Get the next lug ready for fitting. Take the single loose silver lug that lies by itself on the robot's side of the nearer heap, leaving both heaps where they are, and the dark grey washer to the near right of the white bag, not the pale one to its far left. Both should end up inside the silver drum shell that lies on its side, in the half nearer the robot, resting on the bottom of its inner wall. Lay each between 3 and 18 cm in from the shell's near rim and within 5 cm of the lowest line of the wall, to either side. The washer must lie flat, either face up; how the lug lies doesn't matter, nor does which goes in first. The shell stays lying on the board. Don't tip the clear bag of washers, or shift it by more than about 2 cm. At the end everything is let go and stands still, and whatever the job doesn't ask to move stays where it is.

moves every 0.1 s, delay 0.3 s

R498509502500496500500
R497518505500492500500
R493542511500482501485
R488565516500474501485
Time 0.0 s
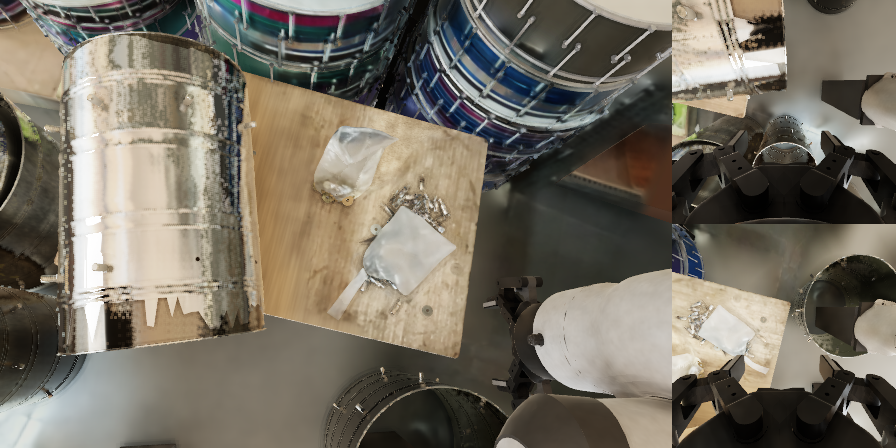C574 R568633250501600497503497400085e569547135 L414632245500600501503501400085e416548126

R485585519499467501473
R483596520498464501486
R484599521497462500476
R486599522497462499488
R487593522498464498478
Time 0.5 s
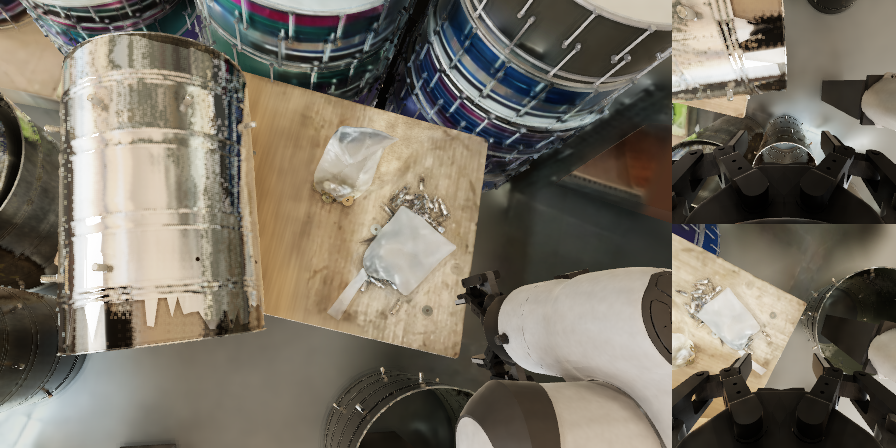C574 R564651256500600501533501406058e570544146 L414632245500600501503501400085e416548126

R489587522498466498488
R491574518498470498484
R493562517498475499494
R494544515499482499492
R495531513499488500500
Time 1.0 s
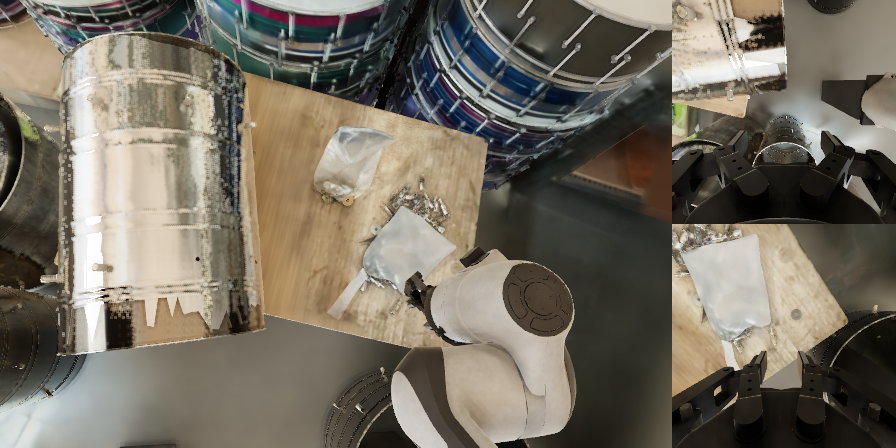C574 R559680262499600501568501427036e569540174 L414632245500600501503501400085e416548126

R497518509499493500500
R497510506500496500500
R498506504
R498504503
R498505502
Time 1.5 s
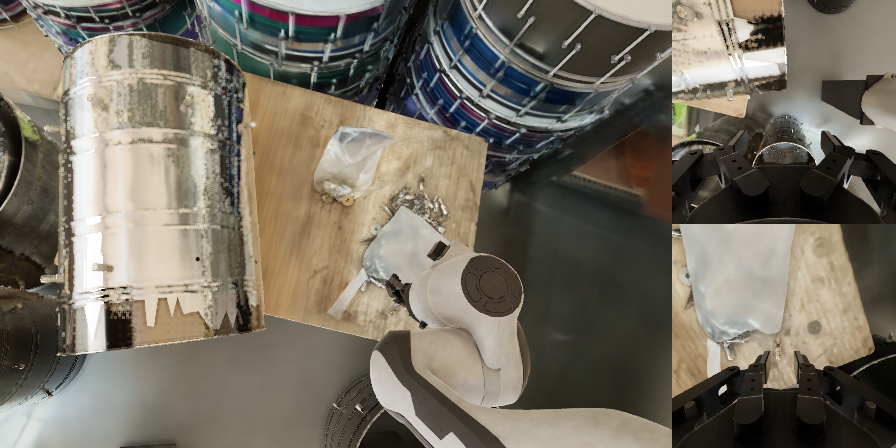C574 R558694265501600500581499442028e565543193 L414632245500600501503501400085e416548126

R498505501
R499505501
R500505501
R501504501
R501502501
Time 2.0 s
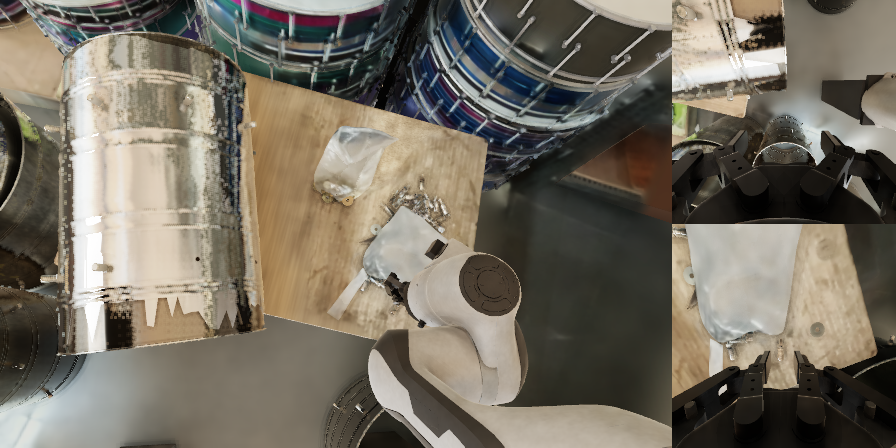C574 R557694266501600501582500443028e565544194 L414632245500600501503501400085e416548126

hold
hold
hold
hold
hold
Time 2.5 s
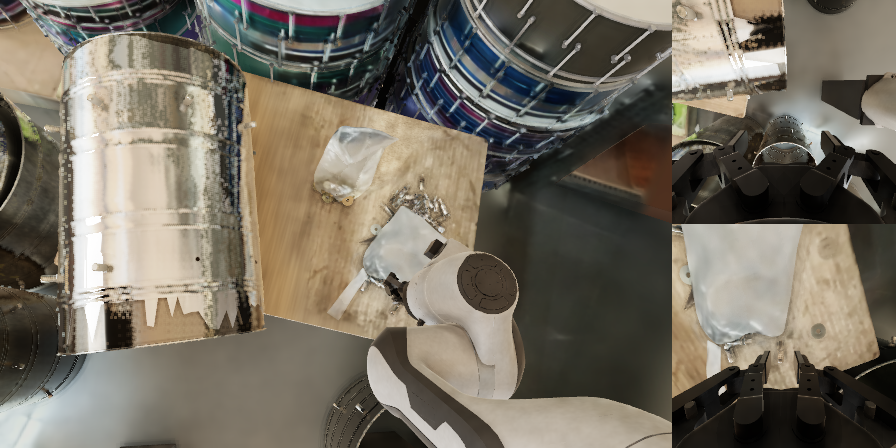C574 R558696266501600500582500443028e564544195 L414632245500600501503501400085e416548126

R498506498500503501500
R496512497500506501500
R497512497500505500500
R496515495499506500500
R496516495499506500500
R495515496500507500500
R495513497500507499500
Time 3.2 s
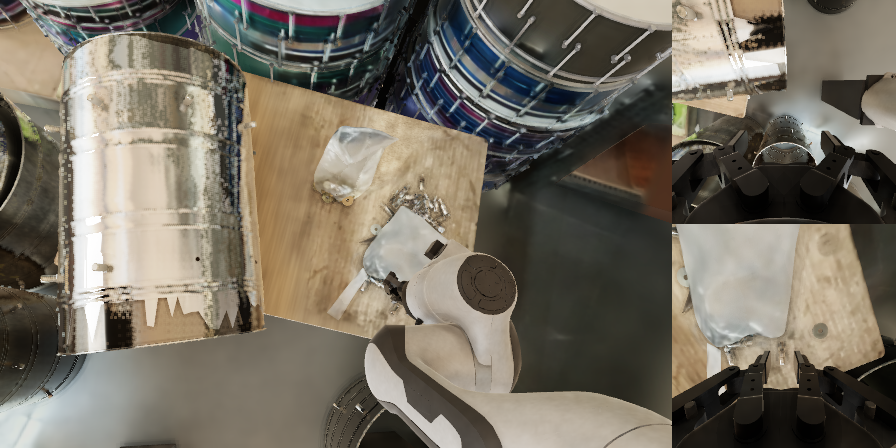C574 R557697266500600500580500440028e564545197 L414632245500600501503501400085e416548126

R494510497500506499500
R494509497500505500500
R495509499500503500500
R497508499500503500500
R497507499
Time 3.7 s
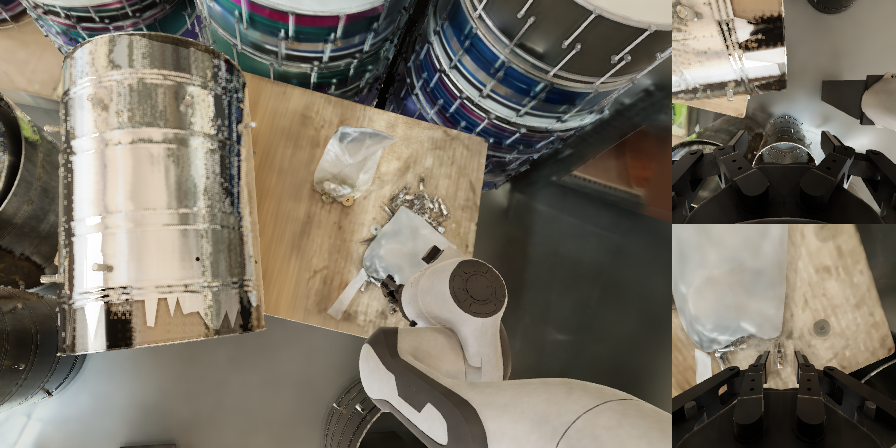C574 R557702265500600500577500436028e562547201 L414632245500600501503501400085e416548126

R496506500
R496505500
R496503500
R496502500
R496502500
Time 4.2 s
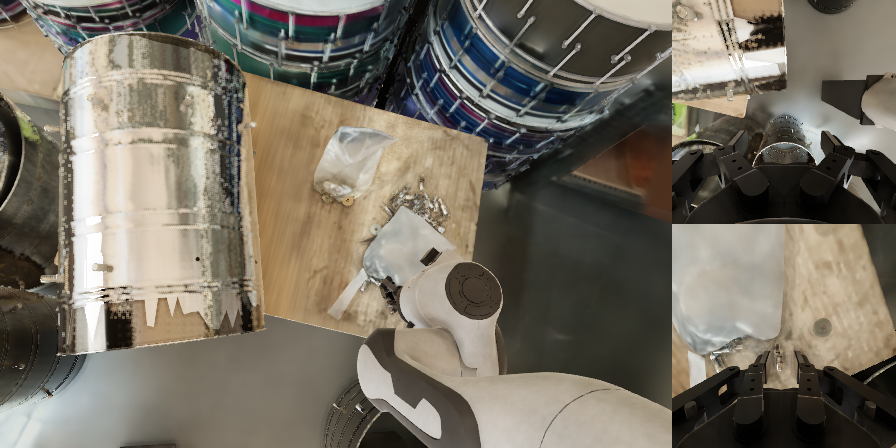C574 R557704265500600500577500436028e561548203 L414632245500600501503501400085e416548126

R496502501
R496502501
R498501501
hold
hold
hold
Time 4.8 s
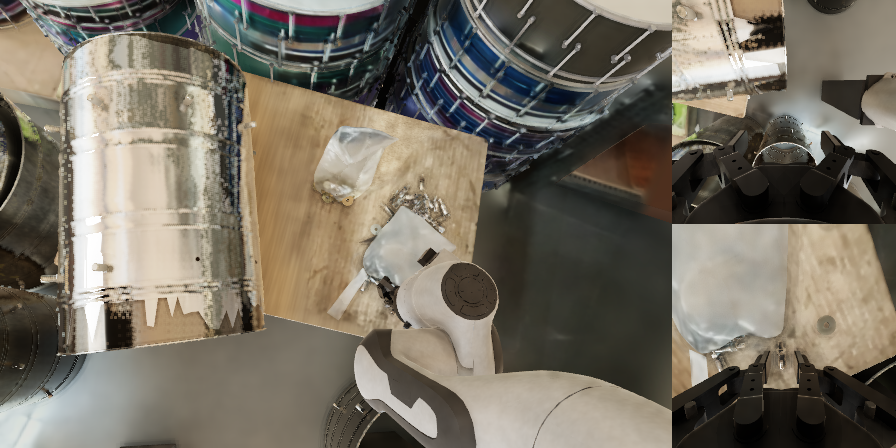C574 R556704265500600500576500435028e561548204 L414632245500600501503501400085e416548126

hold
hold
hold
hold
R500500500500500500472
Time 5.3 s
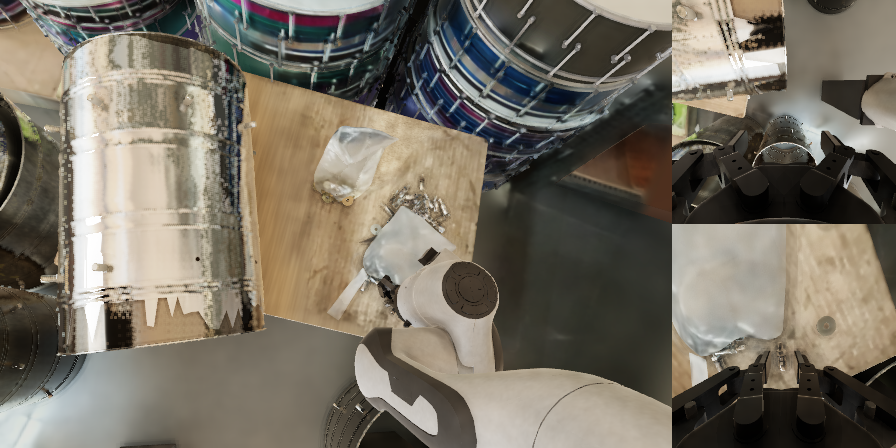C574 R556705265500600500575500434028e561548204 L414632245500600501503501400085e416548126

R501500500500500500472
R501500500500500500473
R501498499500499500487
R500498499500499500490
R501498499500499500490
R501498499500499500490
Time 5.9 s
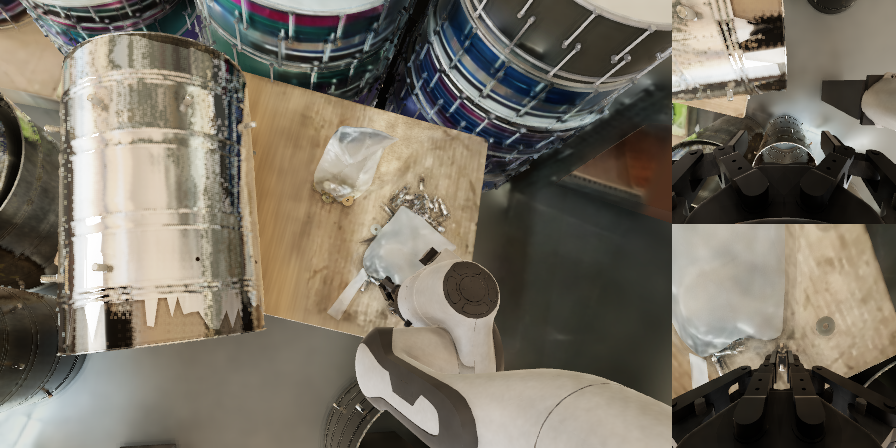C574 R556704265500600500575500434010e562548204 L414632245500600501503501400085e416548126

R501498499
R501498499
R501498499
R501498499
R501498499
R501498499
R501498499
R501498499
R501498499
R501498499
R500491499
R499484499
R495466496500499499490
R491450492501499499490
R475450475504493496490
R459457458506487493490
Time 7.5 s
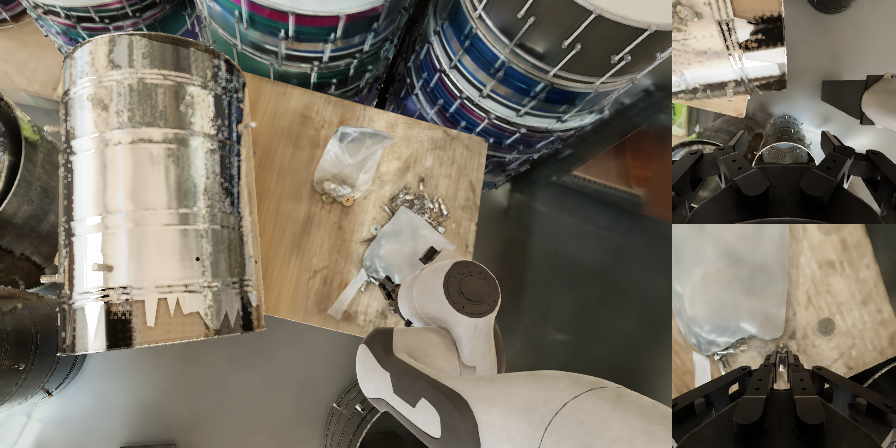C574 R556702266500600500577500436010e562547200 L414632245500600501503501400085e416548126

R444474439508482491490
R436489428508479489490
R432497428509478488490
R432500435510477488490
R429500448514478488490
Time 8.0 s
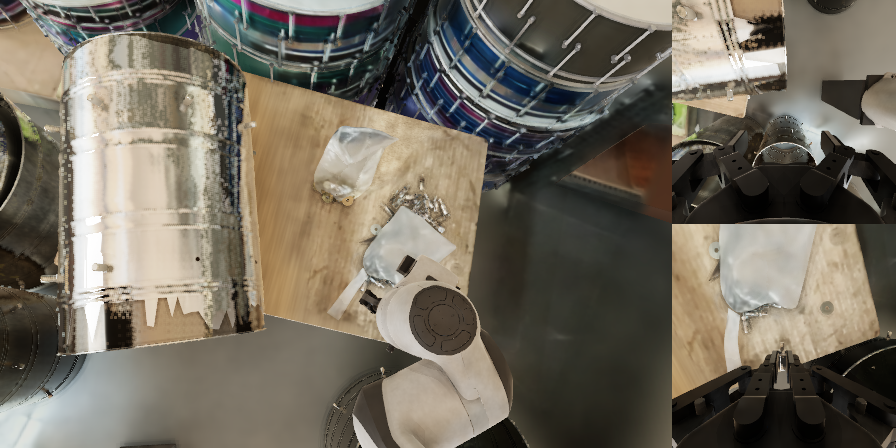C574 R545689258509599507586496450010e564541184 L414632245500600501503501400085e416548126

R427499460518480488490
R422497477524483490490
R416495491527485492490
R409497506529488495490
R404502514529490497490
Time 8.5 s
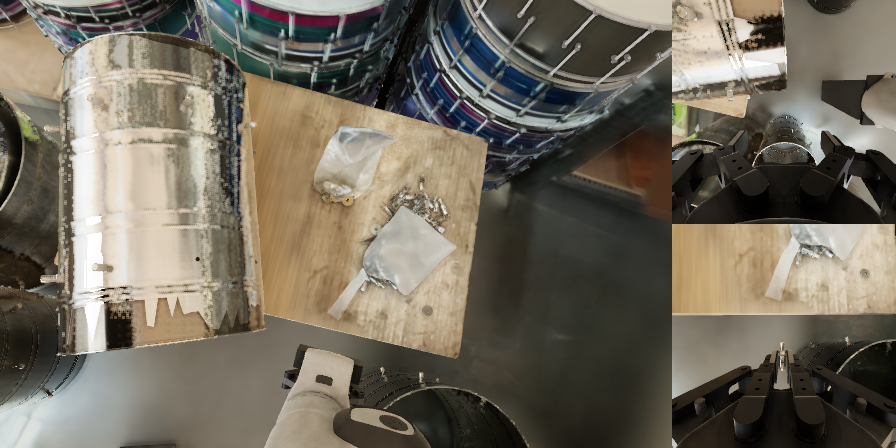C574 R517689235521592533597485480010e557541174 L414632245500600501503501400085e416548126

R407510523526493500490
R413518528522494501490
R425525535517496503490
R435528540514498504490
R447529545510499506490
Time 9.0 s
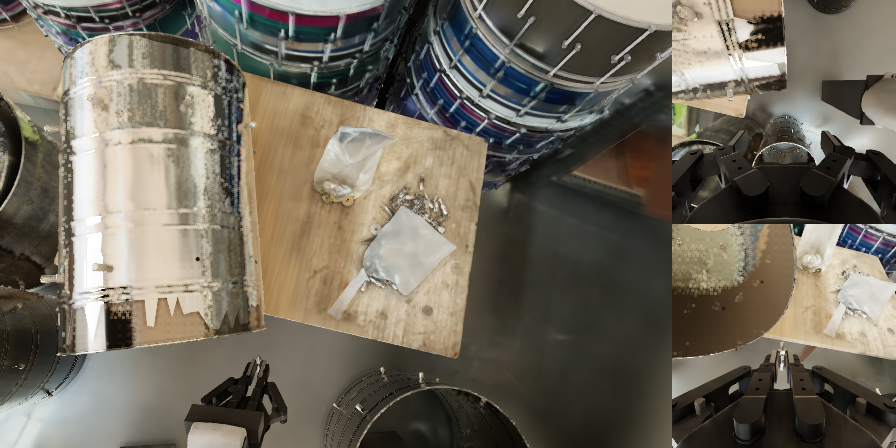C574 R486682242516567572599485492010e546545183 L414632245500600501503501400085e416548126

R454527548508499507490
R460525548507499507490
R463522547506499507490
R467521539505499507490
R470521532505499506490
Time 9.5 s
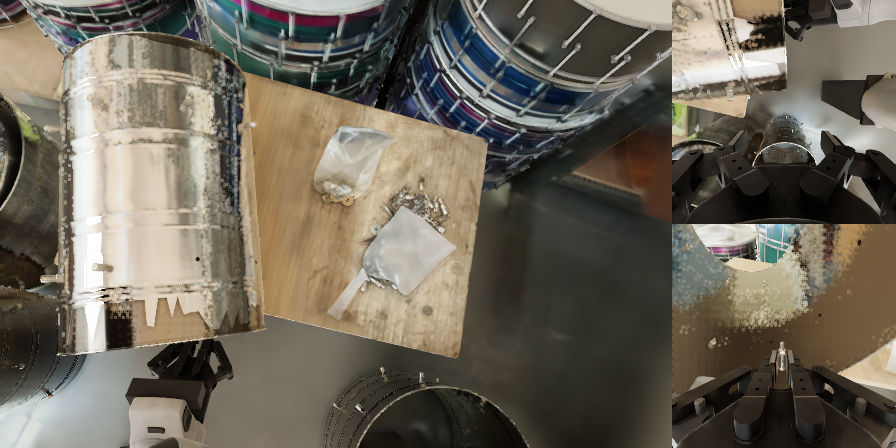C574 R468686258508556582600491496010e534555201 L414632245500600501503501400085e416548126

R476520520503500505490
R481520512502500504490
R486519505501501503490
R490519502
R493520500
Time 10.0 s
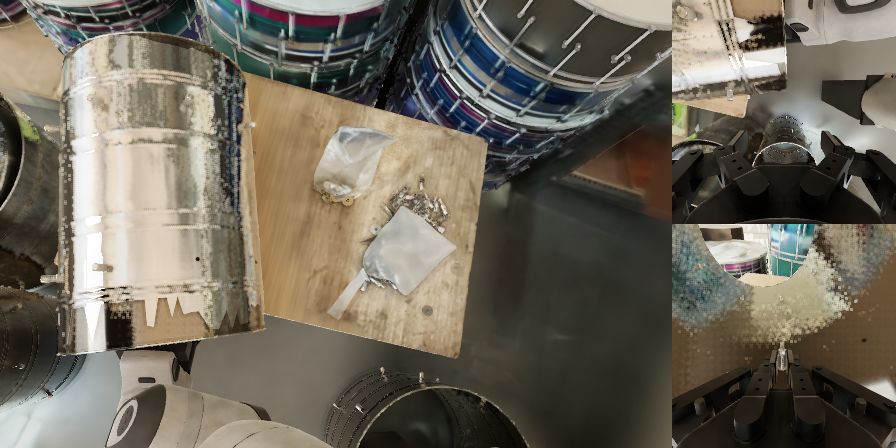C574 R459689273503551586600498498010e529562209 L414632245500600501503501400085e416548126

R494521498
R494522498
R494522497
R494521498
R494520498
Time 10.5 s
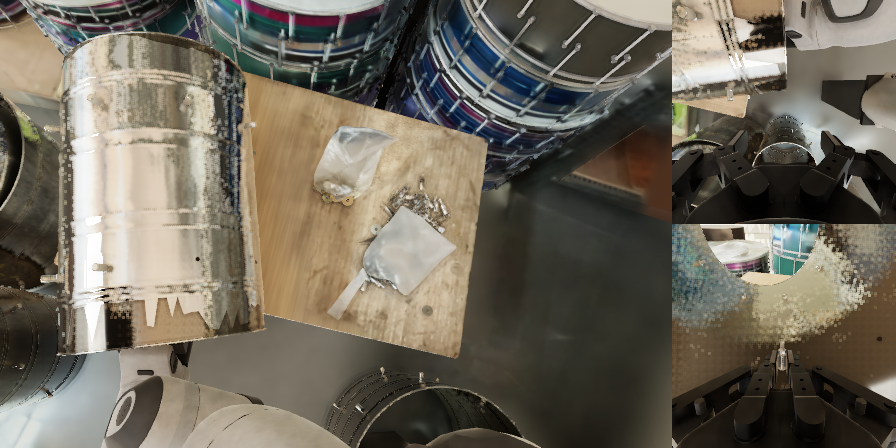C574 R458692275502550586600498499010e528565212 L414632245500600501503501400085e416548126

R495519498
R495517498
R495516497
R495515497
R494513497
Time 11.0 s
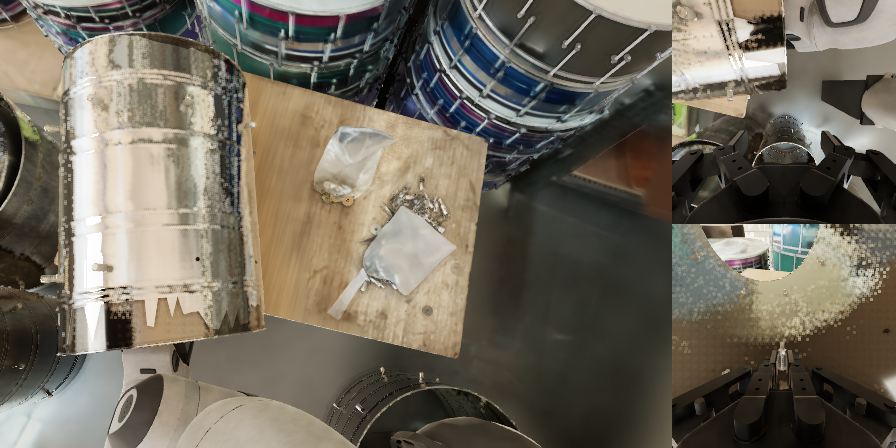C574 R458695275502550586600498499010e526567213 L414632245500600501503501400085e416548126

R495513497
R495512497
R495512497
R495511497
R496508498
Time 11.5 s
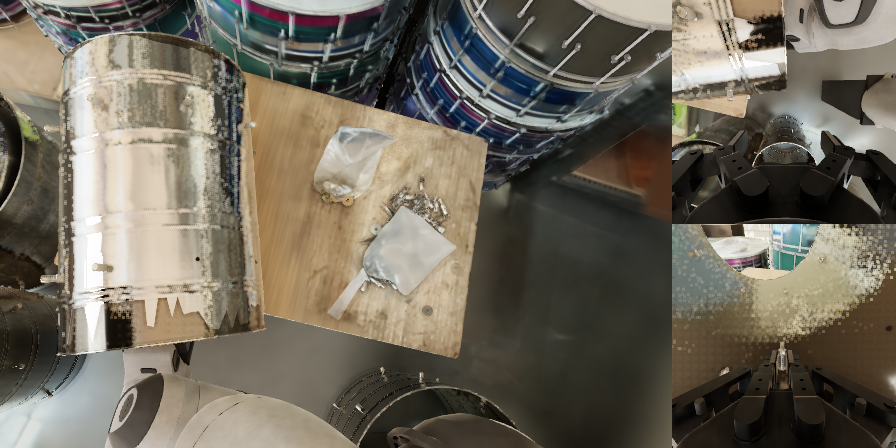C574 R457696275502550586600499498010e526568213 L414632245500600501503501400085e416548126

R498504500
hold
R501498502
R501497501
R501498500
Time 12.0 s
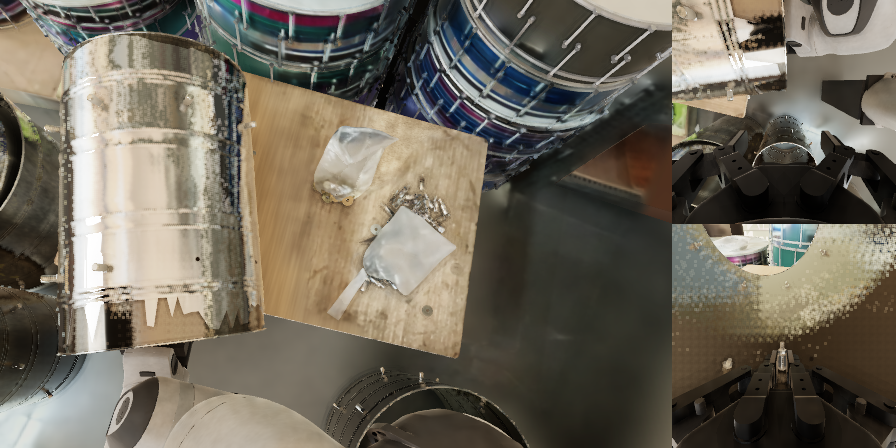C574 R456699274502550587600500497010e523571214 L414632245500600501503501400085e416548126

R501498499
R502498499
R502498499
R502498499
R502498499
R502498499
R502498499500499500515
R502498499500499500515
R502498499500500500515
R502499498500500500507
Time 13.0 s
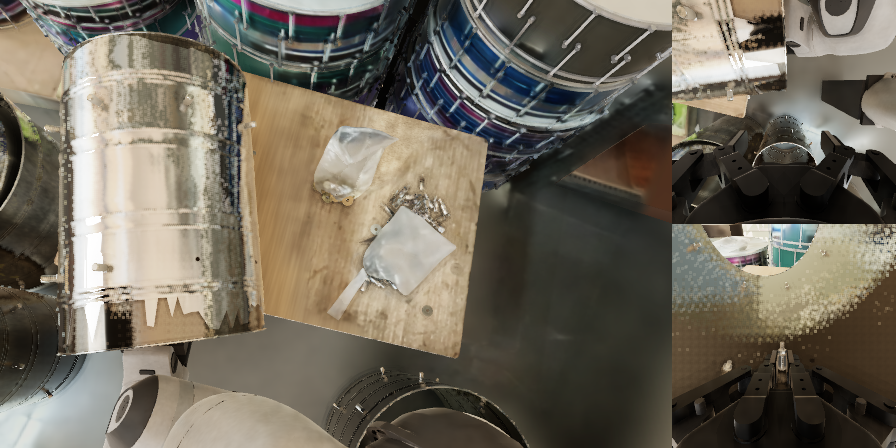C574 R456699275502550587600500497010e523571214 L414632245500600501503501400085e416548126

R502499498
R501499498
hold
hold
hold
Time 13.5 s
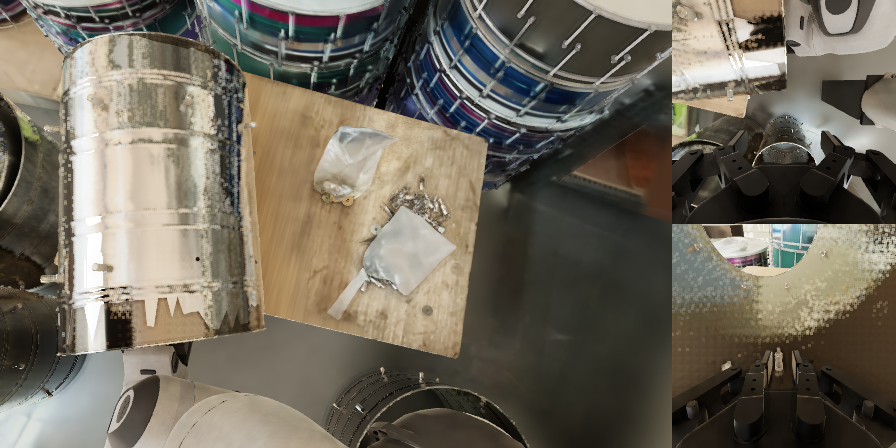C574 R456699275502550587600500498024e523570214 L414632245500600501503501400085e416548126

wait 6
R501498497
R501495494
R505486482499501499500
R510477472498501498500
R526474453495504495500
R540472439492505492500
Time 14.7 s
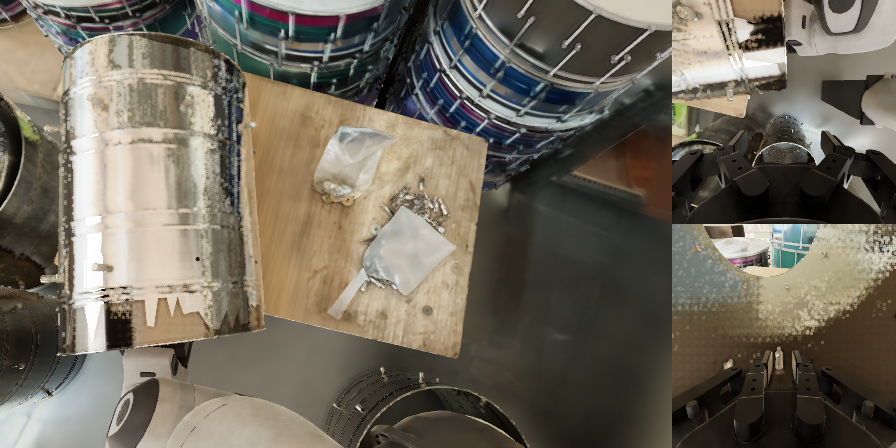C574 R456698273501550587600500498024e524569213 L414632245500600501503501400085e416548126

R554474432489506489500
R562476430486506488500
R572481439480506490500
R578484448476506493500
R586488462471508496500
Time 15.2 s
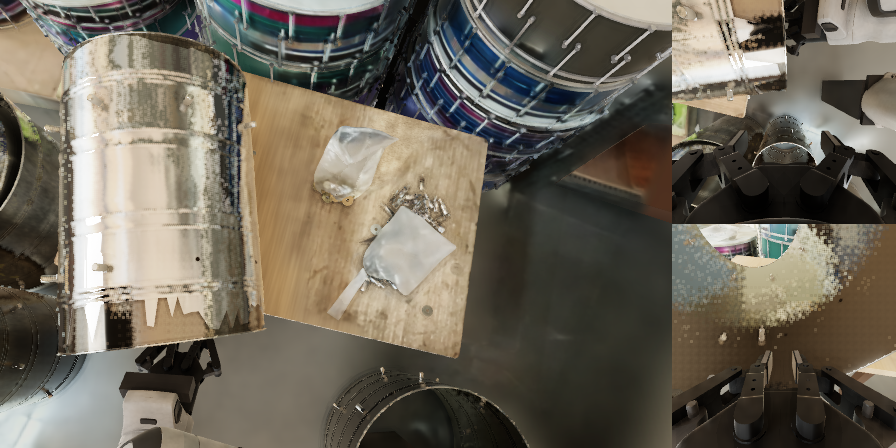C574 R467692252511559580599494492024e531558202 L414632245500600501503501400085e416548126

R591490472469509499500
R591492484469509502500
R590494493470508504500
R587496504474507506500
R583498512477505507500
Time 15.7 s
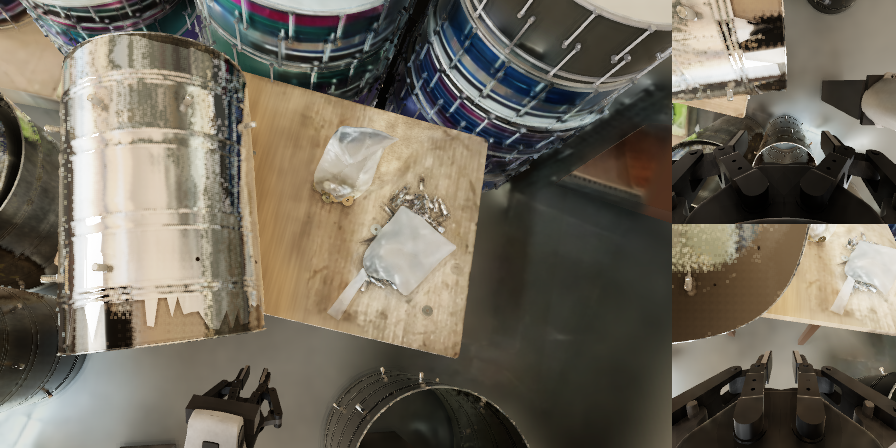C574 R498691235522584550597484485024e547545185 L414632245500600501503501400085e416548126

R579500521480503508500
R576502528483501509500
R571504537486500510506
R569506543489499510506
R563507544491498510508
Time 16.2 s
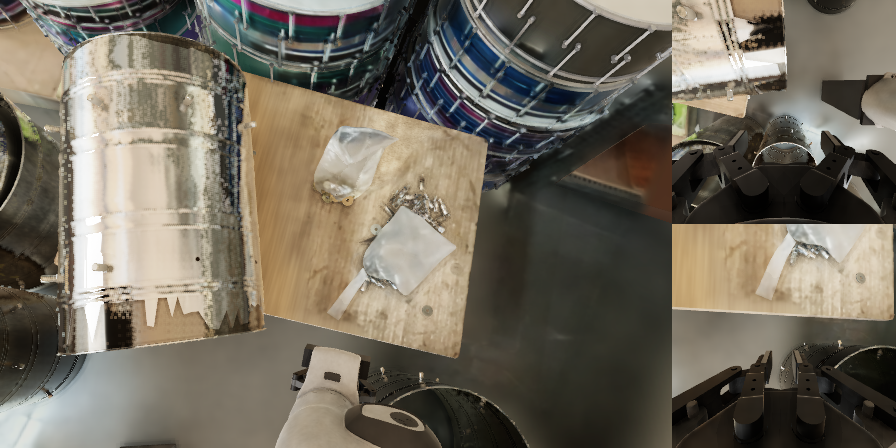C574 R529691238520596521597484481024e560540174 L414632245500600501503501400085e416548126

R558510544491497509500
R551512543492497508500
R547513545493496507500
R541514542494496505500
R537514538494496504500
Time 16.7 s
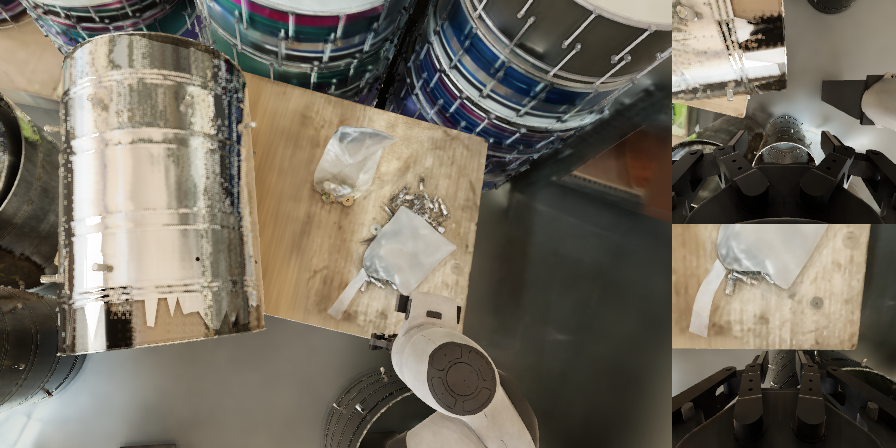C574 R558691251507600507598495482032e568540179 L414632245500600501503501400085e416548126

R528513530494497502500
R520510524495498502500
R511508518497498501500
R506506514498498501500
R503505511498498501500
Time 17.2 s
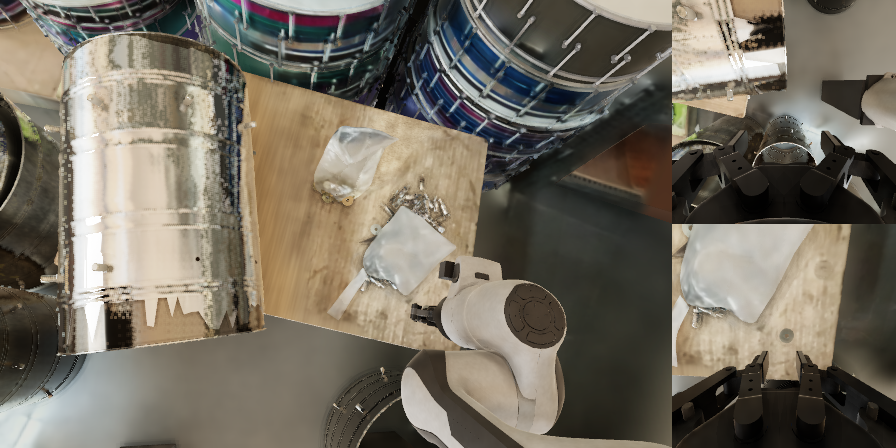C574 R571694261501600502599499484032e569542188 L414632245500600501503501400085e416548126

R502505509498498501500
R502505509498498501500
R502505509498498500500
R502504509
R501504507
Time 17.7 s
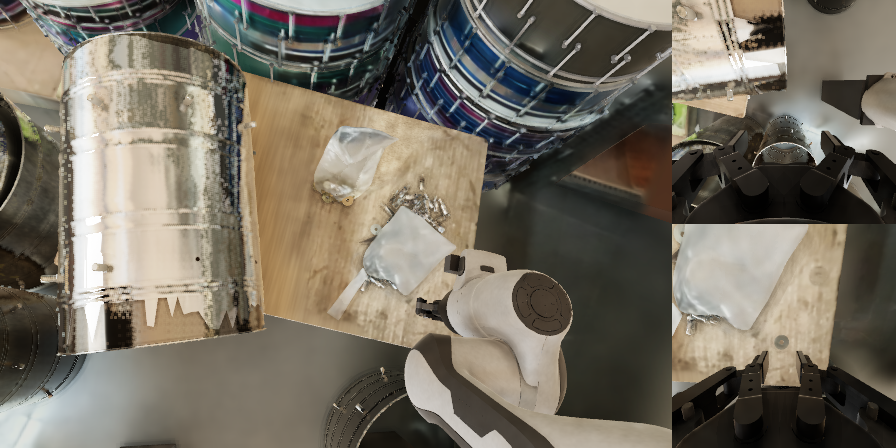C574 R572694262500600502599500484032e569543191 L414632245500600501503501400085e416548126

R500503504
R499502501
R498500499
R498498498
R499497499
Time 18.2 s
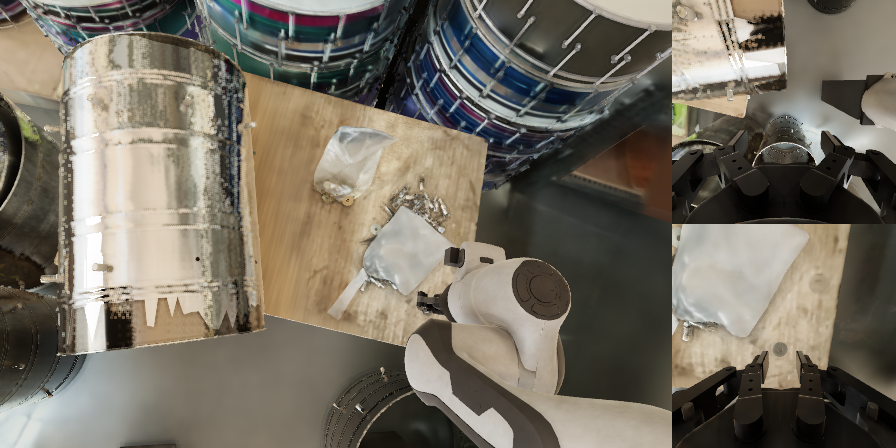C574 R573696265501600500599499485032e568544194 L414632245500600501503501400085e416548126

R499497499
R500497499
R500497499
R499497499
R499497499
R499497499
R499503499
R499510499
R499510499
R499515499
R499519499
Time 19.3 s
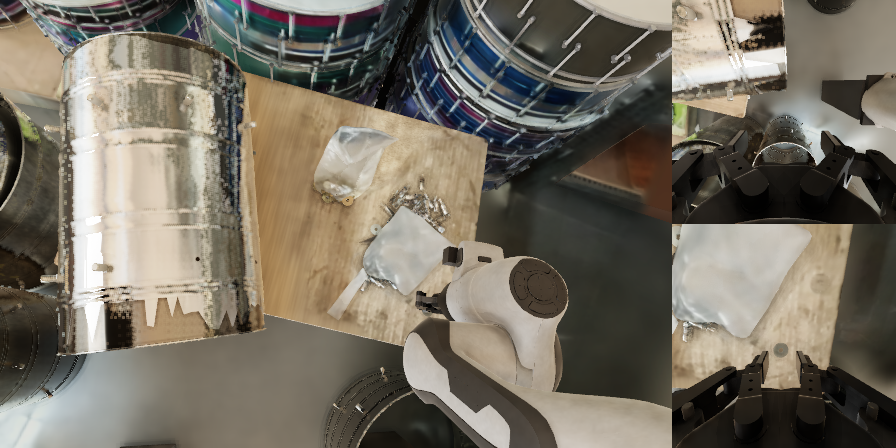C574 R573696265500600500599500485032e568544195 L414632245500600501503501400085e416548126

R499521500
R499523500
R499520500
R500519501
R500518502
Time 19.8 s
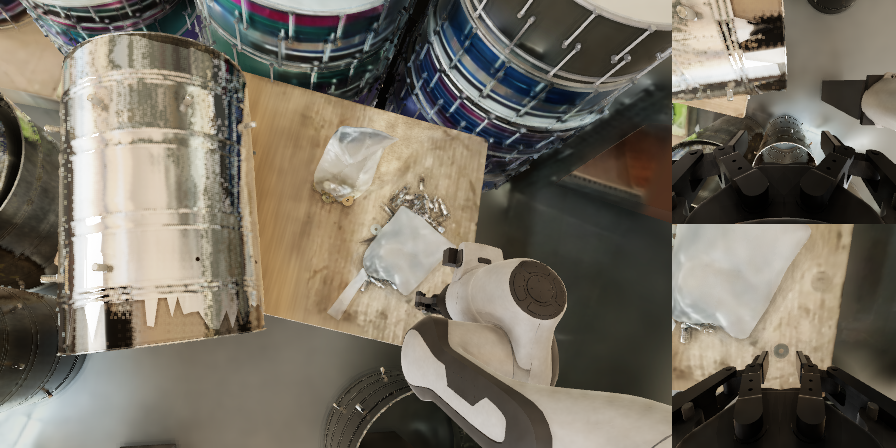C574 R573698264500600500599500484032e567545197 L414632245500600501503501400085e416548126

R501516503
R501515503
R501514503
R501513504
R502512504
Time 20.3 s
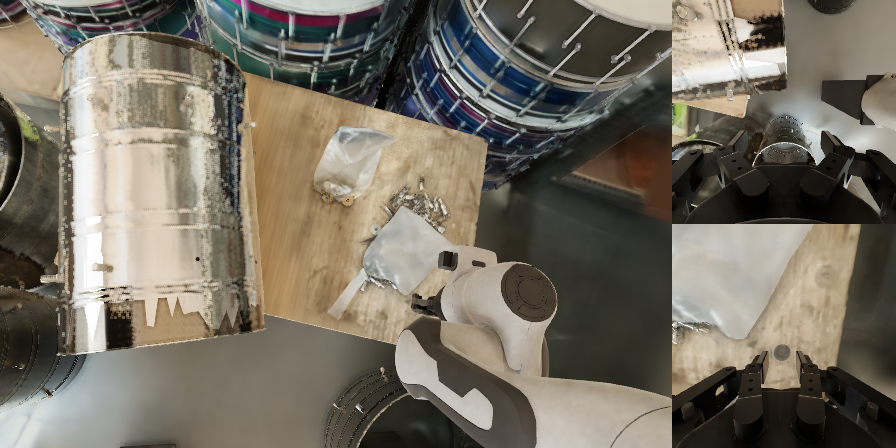C574 R572701264500600499599500484032e567546200 L414632245500600501503501400085e416548126

R502511504
R502510504
R502510504
R502510504
R502510504
R501508503
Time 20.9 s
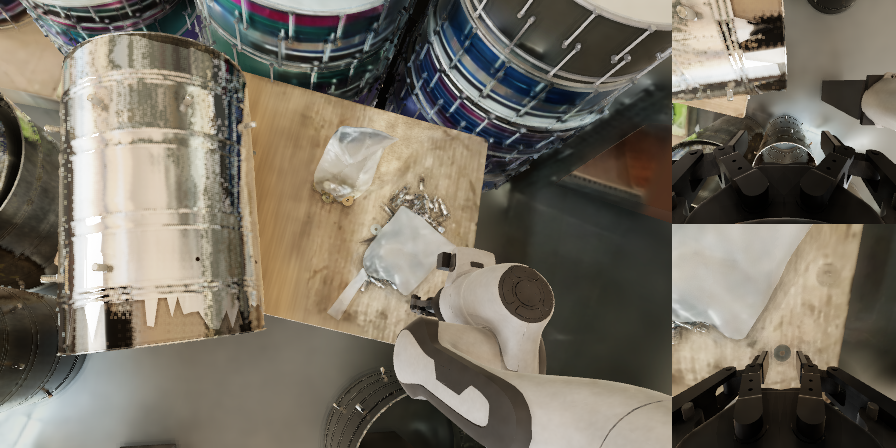C574 R572702264500600500599500485032e566547201 L414632245500600501503501400085e416548126

R501504503
R500501502
R500498501
hold
R500498499
